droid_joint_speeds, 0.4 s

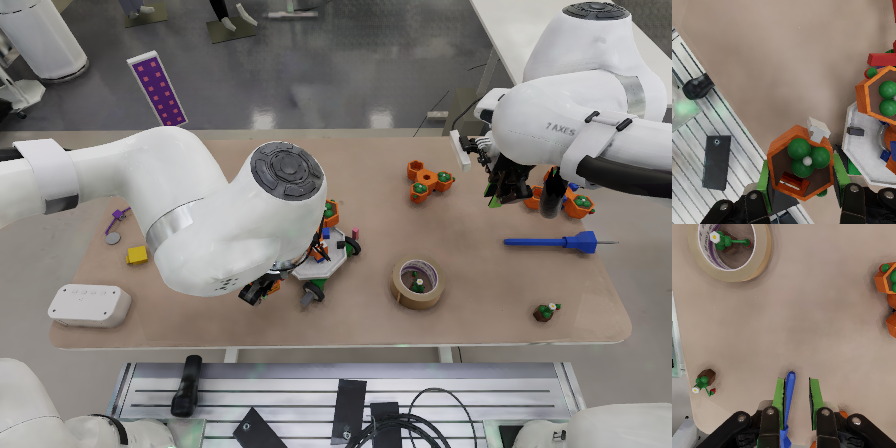R joints 1 -22 13 -135 4 114 -84, 421 -298 174, -1 0 -100, 99 11 -1, 25. L joints -43 -25 -12 -143 10 112 -120, 258 128 151, 13 24 -96, 88 -47 0, 53. Camera -10 -1 721, 56 2 -83, 0 -100 -2

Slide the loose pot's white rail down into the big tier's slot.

[0.00, 0.00, 0.00, 0.00, 0.00, 0.00, 0.00, 0.71, -0.07, 0.62, -0.28, 0.63, 0.02, -0.10, -0.44, 0.85]
